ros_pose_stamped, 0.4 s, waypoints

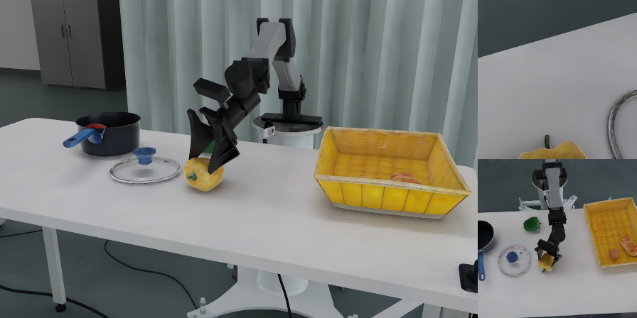R 631 -79 55, 69 -48 -54, -53 -84 7, 69. Camera 1599 301 441, -90 -27 -34, -29 96 0
pose: {position: {x: 0.6313, y: -0.0794, z: 0.0551}, orientation: {x: 0.848, y: -0.230, z: 0.449, w: 0.161}}
gripper: {position: 0.0688}

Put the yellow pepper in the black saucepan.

pose: {position: {x: 0.6326, y: -0.0796, z: 0.0530}, orientation: {x: 0.849, y: -0.227, z: 0.449, w: 0.161}}
gripper: {position: 0.0530}
